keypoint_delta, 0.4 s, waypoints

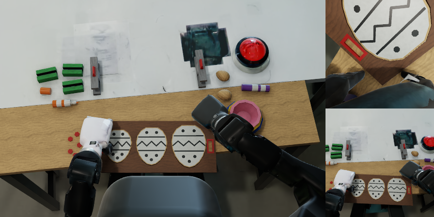R 134 1199 422, 10 99 -11, -69 15 71, 56, tips -31 95 173, -36 169 184, -33 98 111, -53 109 113, -68 107 107. L -159 1195 382, -1 99 -15, 10 15 98, 56, tips -27 120 120, -21 203 116, -5 129 78, 15 132 75, 29 136 74. Camera 1215, 0 93 37, 100 0 0

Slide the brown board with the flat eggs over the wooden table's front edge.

R499468509504499499499500506t500500500i500499500 L500469512498500503497498494t500500500i500499500
